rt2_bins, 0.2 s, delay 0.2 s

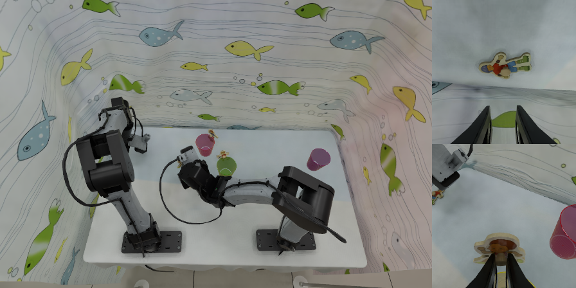R 251 120 116, 73 46 -51, 52 -85 -2, 12. L 334 393 73, -4 41 -91, -100 -9 0, 25. Camera -108 27 891, 50 -2 -87, -2 -100 2

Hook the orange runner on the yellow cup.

0 127 127 122 127 129 129 233 128 128 128 128 128 128 191
